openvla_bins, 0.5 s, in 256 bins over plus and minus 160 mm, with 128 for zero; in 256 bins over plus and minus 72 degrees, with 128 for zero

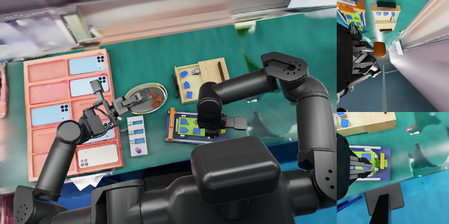R 188 82 1123, 17 28 95, -7 96 -27, 9. L -73 -61 916, 89 -45 5, 0 -9 -100, 37. Camera 1175, 0 -26 -97

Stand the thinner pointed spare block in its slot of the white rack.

109 82 112 139 128 155 81 128 128 128 128 128 128 89
